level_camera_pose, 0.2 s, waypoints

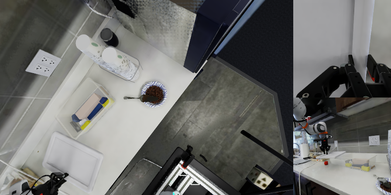R -546 587 -379, 2 100 -1, -34 0 -94, 29. Camera 758, -19 98 6, 98 19 0
R363647155502600499466500406029

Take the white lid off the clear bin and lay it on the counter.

R362647145501600500452500412001
